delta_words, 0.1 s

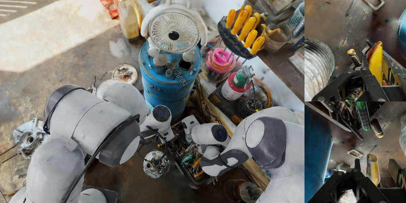R 103 1050 214, -43 89 15, -34 -1 -94, 50. L 15 1051 240, -4 100 1, 31 0 95, 27. Camera 1286, -1 93 37, 100 1 0

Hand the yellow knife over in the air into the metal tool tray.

R left 6 down 11 away 4 tipaway 1 ccw 1 tipleft 1 close 1 L close 27
